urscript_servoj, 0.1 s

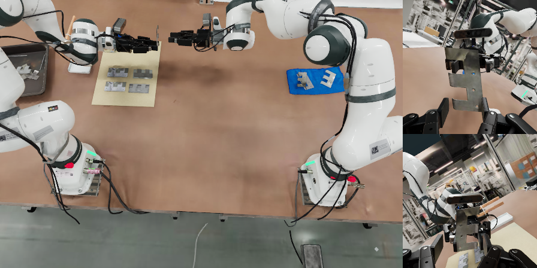R joints 24 50 21 -88 111 126 -119, 512 154 209, -1 100 -2, 87 0 -50, 63. L joints 24 34 -31 -127 -84 110 130, 497 222 169, 2 -100 -7, -89 -5 45, 51. Camera -285 1 1067, 37 0 -93, 4 -100 2
servoj([0.4255, 0.8677, 0.3714, -1.5436, 1.9345, 2.2053, -2.0846]) # right
rq_move(76) # right
servoj([0.4257, 0.5861, -0.5335, -2.2164, -1.4695, 1.9223, 2.2736]) # left
rq_move(108) # left

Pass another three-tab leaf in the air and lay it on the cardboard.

servoj([0.3752, 0.7330, 0.3581, -1.7066, 1.8816, 2.2188, -1.9894]) # right
rq_move(73) # right
servoj([0.4245, 0.3843, -0.4960, -2.2851, -1.3303, 2.0233, 2.1964]) # left
rq_move(163) # left
